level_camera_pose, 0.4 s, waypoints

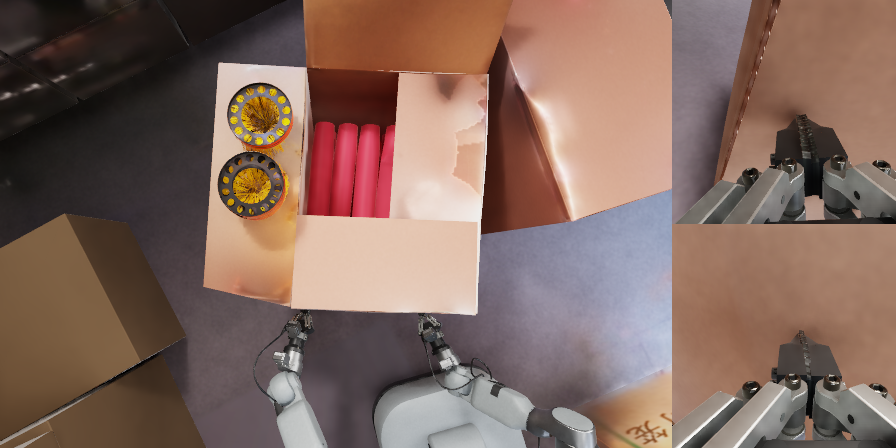R 301 1400 -182, -38 32 87, 82 -32 48, 0. L -95 1316 -162, 21 50 84, 93 -37 -2, 0. Camera 1794, 0 100 8, 100 0 0
R575850204462532587582468548000 L476829209521550584593463498000

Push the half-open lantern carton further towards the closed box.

R574846208462528588583469546000 L475823214521546586593463497000
